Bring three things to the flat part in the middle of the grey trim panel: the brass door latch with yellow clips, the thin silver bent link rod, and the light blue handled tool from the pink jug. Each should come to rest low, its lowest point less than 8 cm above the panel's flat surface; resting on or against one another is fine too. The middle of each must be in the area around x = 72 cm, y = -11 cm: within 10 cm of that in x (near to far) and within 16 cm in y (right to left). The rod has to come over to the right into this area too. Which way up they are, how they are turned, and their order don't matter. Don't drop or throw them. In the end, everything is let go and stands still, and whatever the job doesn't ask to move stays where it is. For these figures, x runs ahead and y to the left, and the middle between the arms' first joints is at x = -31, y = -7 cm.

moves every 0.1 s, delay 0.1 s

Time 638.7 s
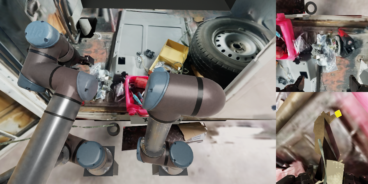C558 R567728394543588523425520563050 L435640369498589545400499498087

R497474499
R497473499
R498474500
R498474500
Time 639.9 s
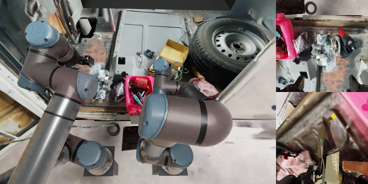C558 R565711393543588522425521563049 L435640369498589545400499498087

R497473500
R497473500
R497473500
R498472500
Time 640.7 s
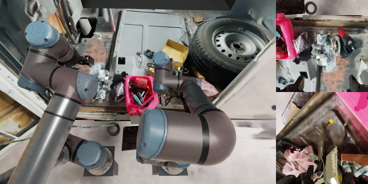C558 R564700392542588522425521563049 L435640369498589545400499498087

R500494501
R500495501
R500496501
R500497501
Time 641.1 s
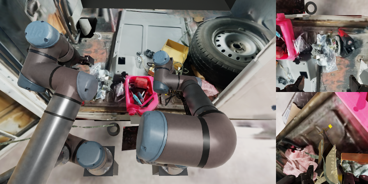C558 R564699392543588522425521563049 L435640369498589545400499498087

R500498501
hold
hold
hold
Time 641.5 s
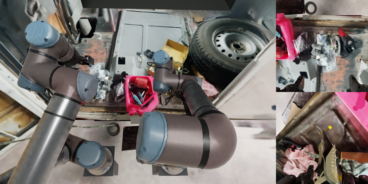C558 R564698393543588523425520563049 L435640369498589545400499498087

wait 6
R500495500
R500489501
R499483502
R499478503
R498475503
R498474503
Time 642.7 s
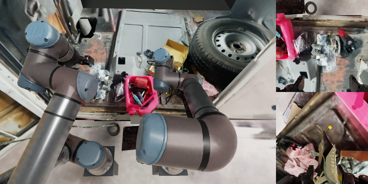C558 R564695393543588522425520563049 L435640369498589545400499498087

R498474503
R499475503
R499481502
R499487502
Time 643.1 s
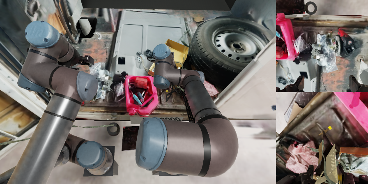C558 R563689394543588522425521563049 L435640369498589545400499498087

R500492501
R500495501
R500496500
R500497500
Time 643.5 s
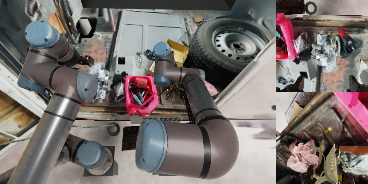C558 R563688394543588522425521563049 L435640369498589545400499498087

R500498500
hold
hold
hold
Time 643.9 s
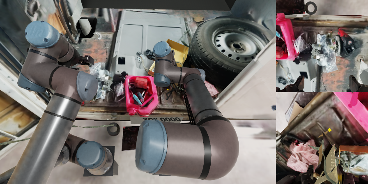C558 R563687394543588523425520563049 L435640369498589545400499498087

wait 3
R499499505
R496496518500497501490
R491492538501494501490
R484488563501489502490
R476486588502485502490
R467486611502481502490
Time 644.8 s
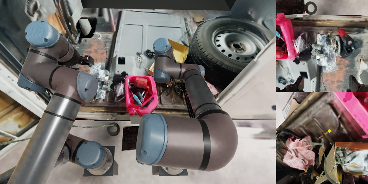C558 R561685404540588526421519558049 L435640369498589545400499498087

R458488631503477502490
R465492606502481502490
R458497615503479502490
R450504623503477502490
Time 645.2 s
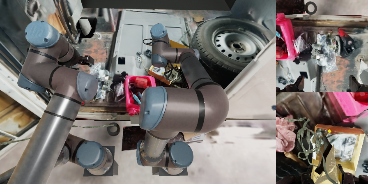C558 R552682432534588533412517545049 L435640369498589545400499498087

R458504599503481501490
R449511611503479501490
R441518616504477501490
R451516593504481501490
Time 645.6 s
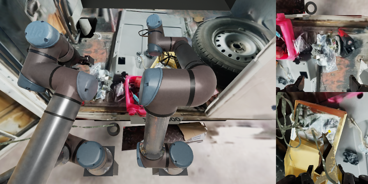C558 R542684458527588540406516529049 L435640369498589545400499498087

R444522599504479501490
R439528598505478500490
R432534600505477500490
R430538596506477500490
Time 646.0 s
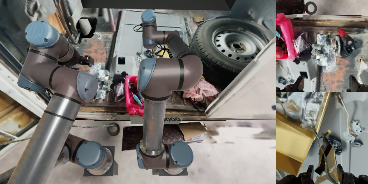C558 R529690482519586547402515513049 L435640369498589545400499498087

R433538584506479500490
R442534568505482500490
R457528547503487500490
R473523529501491500490
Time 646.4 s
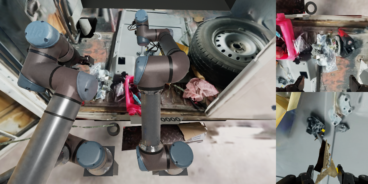C558 R514698502511584553401515497049 L435640369498589545400499498087

R484514516501495500490
R492509508500497500490
R496506503
R498504501
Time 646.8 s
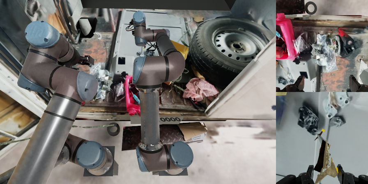C558 R510700506509583555401515493049 L435640369498589545400499498087

R498504500
R499503500
R499502500
hold
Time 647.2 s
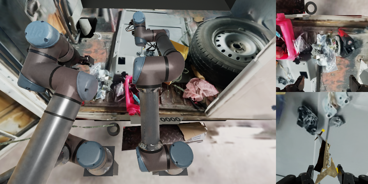C558 R510701506508583554401515493049 L435640369498589545400499498087

hold
hold
hold
hold
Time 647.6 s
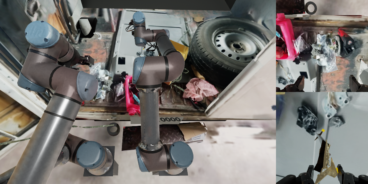C558 R510701506508584554401515493049 L435640369498589545400499498087

hold
hold
hold
hold
